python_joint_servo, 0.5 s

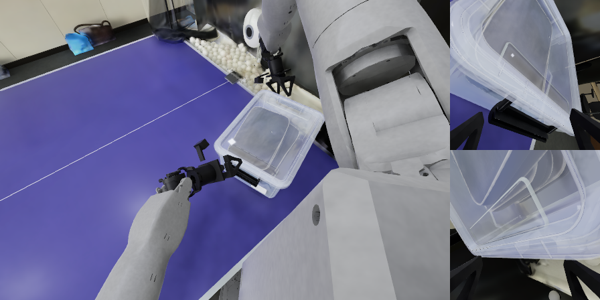R joints 43 -117 55 75 -77 13 70, 35 -765 182, -43 49 -76, 35 -69 -64, 90. L joints 56 2 -99 -88 94 39 15, 207 -378 179, -60 -67 -44, -65 9 75, 90. Torso joints -255. Base. Head -80 56. Camera 168 -49 775, 9 -54 -84, -99 -17 0
right.servo_j([0.745, -2.037, 0.964, 1.307, -1.346, 0.218, 1.230])
right.gripper.move(0.090)
left.servo_j([0.976, 0.038, -1.729, -1.540, 1.635, 0.687, 0.258])
left.gripper.move(0.090)
torso.move(-0.255)
base.move(0.000, 0.000, 0.000)
head.move(-1.398, 0.985)

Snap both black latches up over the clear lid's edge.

right.servo_j([0.685, -1.980, 0.941, 1.274, -1.280, 0.173, 1.279])
right.gripper.move(0.089)
left.servo_j([0.918, 0.030, -1.704, -1.501, 1.575, 0.693, 0.299])
left.gripper.move(0.089)
